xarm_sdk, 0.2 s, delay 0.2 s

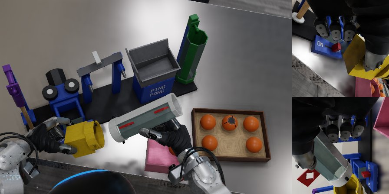R 266 -148 158, 45 79 42, -88 31 36, 46, tips 8 -74 140, 8 -138 138, 15 -88 86, 26 -93 78, 38 -100 70. L 294 -2 98, -43 -84 -32, 88 -31 -37, 48, tips 1 73 132, 2 140 132, 11 95 81, 26 99 78, 41 103 69. Camera 2 12 865, 40 -24 -89, -34 -94 9
right.set_servo_cartesian([265.9, -147.9, 157.7, 40.6, 56.7, 105.9])
right.set_gripper_position(440)
right.move_thumb(8.0, -74.2, 139.5)
right.move_index(7.7, -138.4, 137.5)
right.move_middle(15.0, -87.8, 85.7)
right.move_ring(26.2, -92.5, 77.9)
right.move_little(38.0, -99.9, 69.7)
left.set_servo_cartesian([294.0, -1.7, 98.2, -131.0, 60.5, 115.7])
left.set_gripper_position(448)
left.move_thumb(1.0, 73.5, 132.3)
left.move_index(2.0, 140.3, 132.0)
left.move_middle(11.1, 95.1, 81.3)
left.move_ring(26.1, 99.0, 77.5)
left.move_little(40.5, 102.7, 68.7)

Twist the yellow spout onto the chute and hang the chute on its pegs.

right.set_servo_cartesian([268.4, -135.1, 156.2, 38.4, 48.4, 100.1])
right.set_gripper_position(0)
right.move_thumb(7.9, -74.1, 139.6)
right.move_index(8.0, -137.7, 137.5)
right.move_middle(14.9, -87.8, 85.7)
right.move_ring(26.3, -92.5, 78.0)
left.set_servo_cartesian([294.1, -4.3, 103.9, -125.8, 61.2, 119.9])
left.set_gripper_position(0)
left.move_thumb(1.0, 73.1, 132.3)
left.move_index(2.2, 139.7, 132.0)
